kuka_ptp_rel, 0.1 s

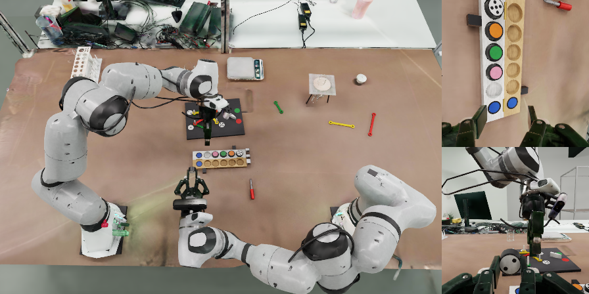R joints 139 72 -55 -88 -37 113 125, 149 146 172, 100 3 1, 3 -100 0, 29. L joints -33 32 -13 -101 -14 106 48, 329 93 116, -56 4 -83, -83 -8 55, 55. Camera -300 28 1286, 45 0 -89, 0 -100 0

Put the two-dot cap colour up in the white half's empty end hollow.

R: GRIP(0.2)
L: PTP_REL {A1 1.35, A2 2.64, A3 -0.20, A4 3.37, A5 -0.96, A6 -4.55, A7 0.74}
L: GRIP(56.1)
